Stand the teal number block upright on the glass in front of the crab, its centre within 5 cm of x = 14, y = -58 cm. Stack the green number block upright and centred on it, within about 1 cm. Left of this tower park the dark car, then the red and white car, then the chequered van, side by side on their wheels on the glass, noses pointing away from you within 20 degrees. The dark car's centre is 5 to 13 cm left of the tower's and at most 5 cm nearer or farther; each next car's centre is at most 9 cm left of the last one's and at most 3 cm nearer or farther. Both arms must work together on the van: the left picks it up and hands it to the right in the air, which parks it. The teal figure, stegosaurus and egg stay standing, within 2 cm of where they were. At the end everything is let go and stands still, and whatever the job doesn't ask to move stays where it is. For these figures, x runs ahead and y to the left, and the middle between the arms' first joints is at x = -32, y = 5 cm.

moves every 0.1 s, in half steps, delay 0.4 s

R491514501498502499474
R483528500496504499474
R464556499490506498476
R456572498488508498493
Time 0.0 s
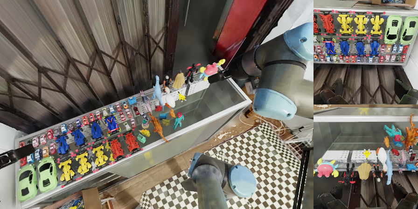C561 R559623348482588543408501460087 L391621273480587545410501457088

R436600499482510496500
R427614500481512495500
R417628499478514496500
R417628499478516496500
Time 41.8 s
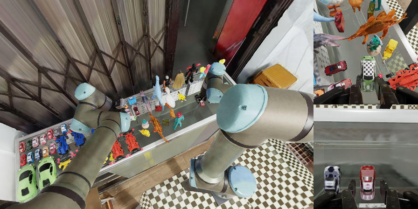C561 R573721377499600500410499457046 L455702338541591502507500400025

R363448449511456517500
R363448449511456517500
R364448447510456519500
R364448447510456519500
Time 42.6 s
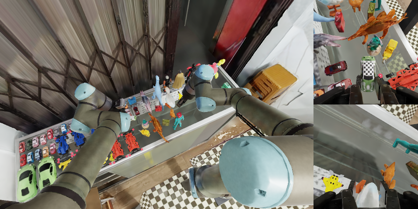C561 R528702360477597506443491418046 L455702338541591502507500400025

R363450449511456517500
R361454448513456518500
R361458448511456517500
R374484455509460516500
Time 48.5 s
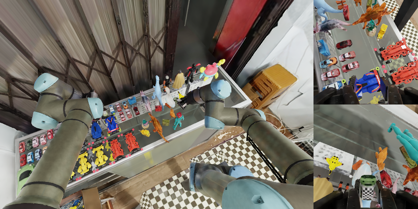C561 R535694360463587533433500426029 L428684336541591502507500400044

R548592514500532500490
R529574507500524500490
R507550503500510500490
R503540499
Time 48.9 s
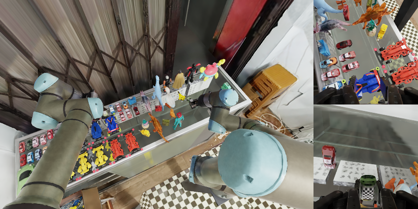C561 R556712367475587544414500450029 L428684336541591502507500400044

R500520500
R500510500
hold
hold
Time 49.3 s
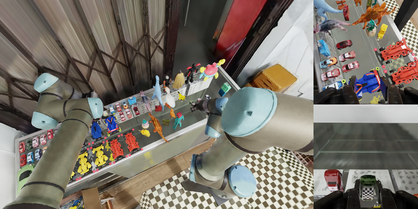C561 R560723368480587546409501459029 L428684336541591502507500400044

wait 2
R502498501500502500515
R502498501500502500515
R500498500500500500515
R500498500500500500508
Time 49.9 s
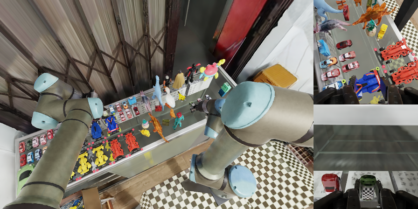C561 R560724368480587546409500459029 L428684336541591502507500400044

R500480500
R500462500
R504428501498500499500
R507410503496500499500
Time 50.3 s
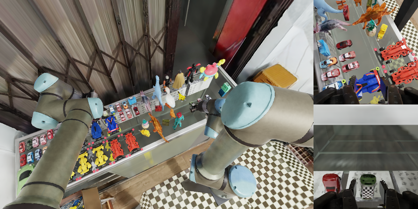C561 R560724368480587546409500459043 L428684336541591502507500400044

R524382511489500494500
R537372516482500491500
R546362519478500490500
R545364517478500490500
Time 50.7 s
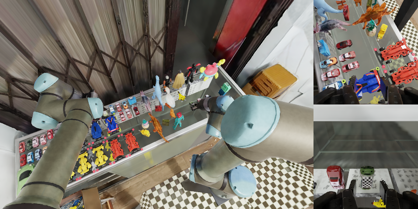C561 R560716368480587545409500459044 L428684336541591502507500400044

R541374515480500490500
R539384515482500491500
R530412511485500494500
R524432509489500496500
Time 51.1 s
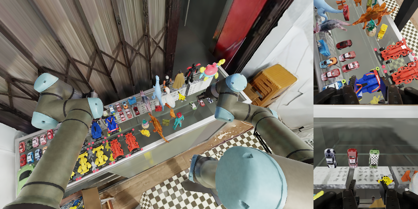C561 R567690371485593534409500459044 L428684336541591502507500400044

R513466505
R506486502
hold
hold
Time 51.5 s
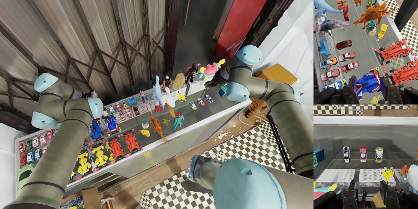C561 R573673373489596525409500459044 L428684336541591502507500400044

hold
hold
hold
hold
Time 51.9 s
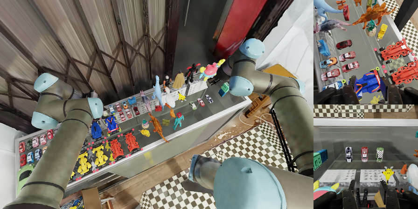C561 R574670373490597523409500459044 L428684336541591502507500400044

hold
hold
hold
hold
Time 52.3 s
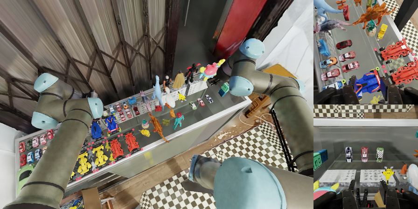C561 R574670373490597523409500459044 L428684336541591502507500400044

hold
hold
hold
hold
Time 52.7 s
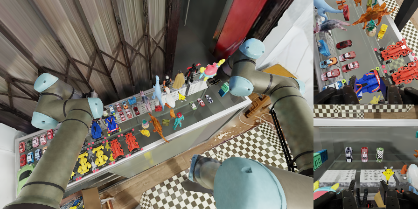C561 R574670373490597523409500459044 L428684336541591502507500400044

done
